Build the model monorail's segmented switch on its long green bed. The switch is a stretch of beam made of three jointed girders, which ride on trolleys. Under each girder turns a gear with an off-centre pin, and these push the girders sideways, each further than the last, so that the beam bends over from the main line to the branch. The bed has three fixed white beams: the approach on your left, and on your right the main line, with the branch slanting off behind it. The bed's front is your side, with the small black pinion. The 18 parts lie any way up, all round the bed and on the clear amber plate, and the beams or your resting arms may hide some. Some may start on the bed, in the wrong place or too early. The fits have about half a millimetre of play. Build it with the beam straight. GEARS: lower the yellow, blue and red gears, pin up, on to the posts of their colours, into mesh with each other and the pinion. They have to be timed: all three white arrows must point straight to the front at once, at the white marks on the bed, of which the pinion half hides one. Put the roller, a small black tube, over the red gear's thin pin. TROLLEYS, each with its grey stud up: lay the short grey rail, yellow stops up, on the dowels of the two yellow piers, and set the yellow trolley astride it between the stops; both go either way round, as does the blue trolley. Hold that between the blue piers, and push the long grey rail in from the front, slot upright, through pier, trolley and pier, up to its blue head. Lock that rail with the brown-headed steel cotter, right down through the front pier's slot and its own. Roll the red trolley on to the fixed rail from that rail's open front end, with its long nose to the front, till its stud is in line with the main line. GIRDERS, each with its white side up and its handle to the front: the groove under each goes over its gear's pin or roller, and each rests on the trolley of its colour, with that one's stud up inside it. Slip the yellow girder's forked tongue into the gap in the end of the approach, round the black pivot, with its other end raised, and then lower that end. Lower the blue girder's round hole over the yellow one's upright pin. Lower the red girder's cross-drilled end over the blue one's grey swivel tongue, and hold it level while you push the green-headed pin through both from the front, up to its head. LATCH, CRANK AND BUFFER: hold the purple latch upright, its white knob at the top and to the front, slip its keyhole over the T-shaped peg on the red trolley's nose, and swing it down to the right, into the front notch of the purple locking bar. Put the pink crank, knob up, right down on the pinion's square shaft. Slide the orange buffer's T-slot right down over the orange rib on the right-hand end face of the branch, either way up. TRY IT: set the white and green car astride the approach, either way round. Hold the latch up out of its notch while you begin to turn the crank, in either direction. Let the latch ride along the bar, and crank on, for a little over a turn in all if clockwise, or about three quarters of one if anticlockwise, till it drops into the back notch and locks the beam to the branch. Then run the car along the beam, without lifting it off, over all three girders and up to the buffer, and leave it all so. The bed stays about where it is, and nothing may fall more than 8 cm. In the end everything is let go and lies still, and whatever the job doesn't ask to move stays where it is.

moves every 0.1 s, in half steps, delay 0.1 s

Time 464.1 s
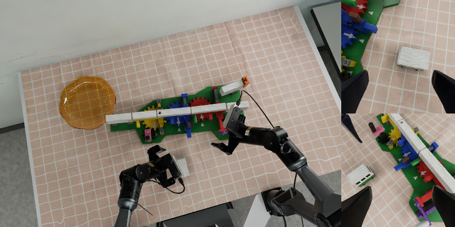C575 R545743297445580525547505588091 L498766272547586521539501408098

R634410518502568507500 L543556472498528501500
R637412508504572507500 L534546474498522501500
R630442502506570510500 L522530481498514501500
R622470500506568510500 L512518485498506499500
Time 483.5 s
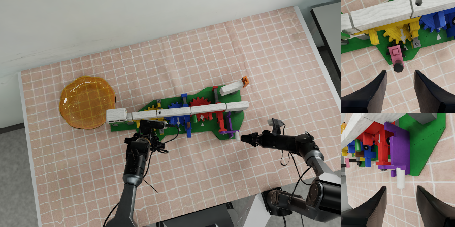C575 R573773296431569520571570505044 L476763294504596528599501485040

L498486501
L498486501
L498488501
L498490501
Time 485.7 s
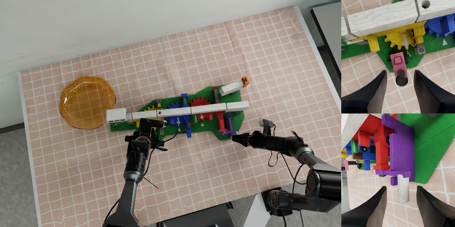C575 R565779298428566521569573504036 L475768298503595532599502485033

R500506500501498496472 L501516498496502499475
R499504502501498496486 L499514498496500499483
R501504502501500496486 L499514498496500499483
R501504502501500496486 L499514498496500499483
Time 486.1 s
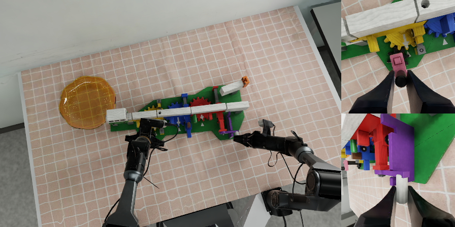C575 R565780298428567521569573504015 L475768298504595532599502484017

L499514498
L501514498
L499514498
L499514498
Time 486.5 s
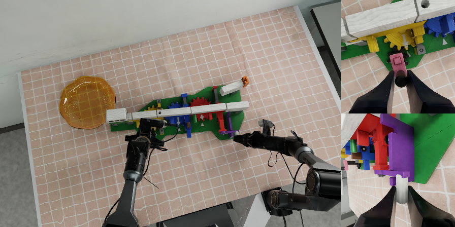C575 R565780298428567521569572504016 L475768298504595532599501484017

L499512498
L499512498
L499512498
L499512498
R502496501502500484490 L499512498
R504490501504500470490 L499512498
R501482502505502452490 L499512498
R501478502506502439490 L499512498
R499476504506502439490 L499512498
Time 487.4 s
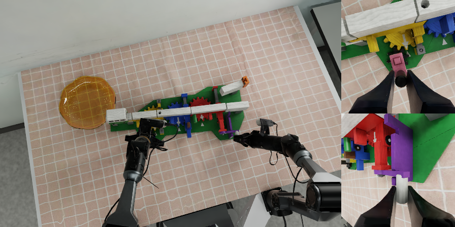C575 R565778298445581523584555507015 L475768298504595532599501484017

R497474503507504444490 L499512498
R499482502506502464490 L492512498
R501492502503504482490 L484512498
R502498501502502492490 L477512502
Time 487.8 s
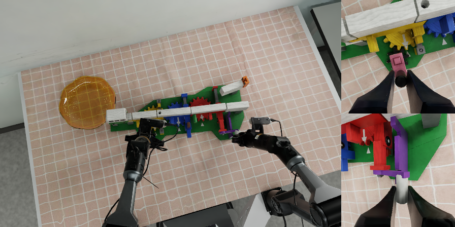C575 R565775298466591524594533507015 L475768298504595532599501484017

R505498503 L472512505
R505498505 L472512511
R504498507 L475512516
R502498509 L480510520
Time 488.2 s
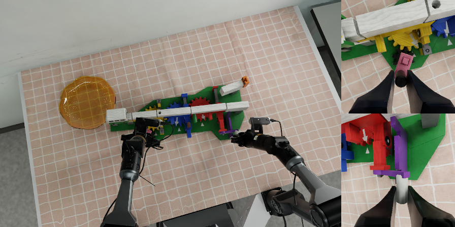C575 R565775298467591525594533507015 L471768299504595532599501485017

R501498511 L485510523
R502498515 L492510523
R502498515 L497512520
R502498517 L503512519
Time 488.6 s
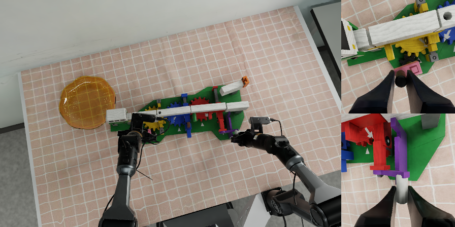C575 R565775298467591524594532507015 L468768304504594532599501485017

R501498519 L509512521
R501504519499500510490 L509512519
R504508518499502520490 L509512513
R503510511500500523490 L507512504
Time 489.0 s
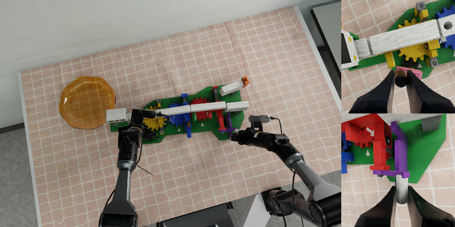C575 R565776300463590524593536508015 L469768307504595532599501485017

R503510505498502522490 L504514499
R504506501498502514490 L504514499
R502504501500502508490 L505514497
L505514497
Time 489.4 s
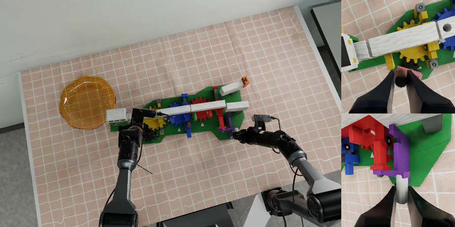C575 R565776301455586524589544508015 L469768308504595532599501485017

L505514497
L505514497
L505514497
L505514497
